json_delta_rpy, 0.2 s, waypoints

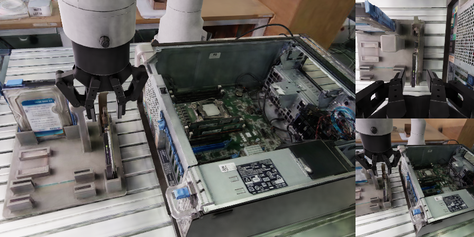R 515 24 167, -5 -7 -100, -61 79 -2, 36. Camera 791 213 485, -69 -15 -71, -33 94 12

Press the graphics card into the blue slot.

{"arm": {"position": {"x": 0.8, "y": -3.0, "z": -22.3}, "rotation": {"roll": 0.7, "pitch": -0.1, "yaw": -0.8}}}
